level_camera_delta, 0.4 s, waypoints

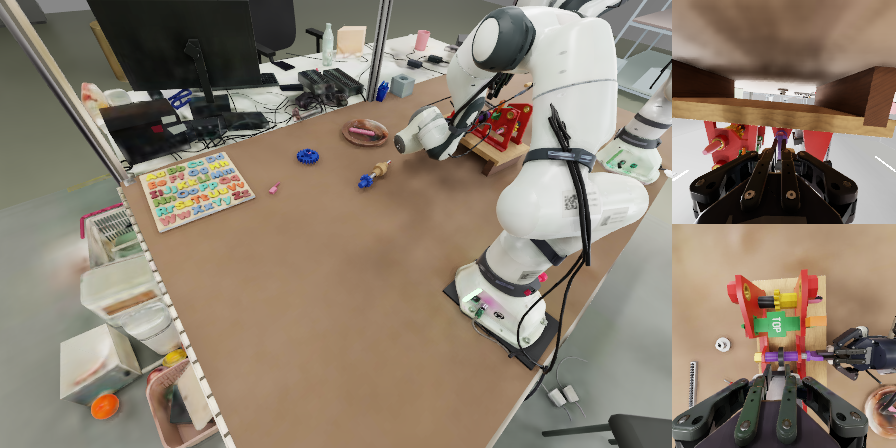R 644 453 1083, 6 100 -2, -86 4 -52, 25. L 560 547 1033, 85 1 53, -53 10 84, 9. Camera 669, 5 76 65, 100 -7 0

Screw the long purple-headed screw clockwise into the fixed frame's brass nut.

R499496499498500500499 L504500502503500502491
